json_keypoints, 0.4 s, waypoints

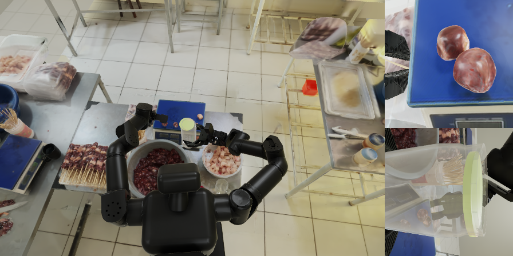R 502 -21 199, 35 89 -29, 93 -36 0, 90. L 679 203 77, 34 6 -94, -91 26 -32, 16. Camera -180 -44 1427, 51 -2 -86, -6 -100 -1
{"right": {"points": [459.9, -128.1, 233.5, 450.6, -1.0, 199.1, 552.8, -41.0, 198.9]}, "left": {"points": [637.8, 196.5, 190.0, 662.4, 207.9, 71.8, 695.0, 198.6, 83.0]}}

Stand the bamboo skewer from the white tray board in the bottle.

{"right": {"points": [459.8, -128.0, 233.5, 469.5, -8.4, 199.0, 533.9, -33.6, 198.9]}, "left": {"points": [633.5, 197.5, 171.8, 657.5, 209.0, 53.3, 691.3, 199.5, 65.0]}}
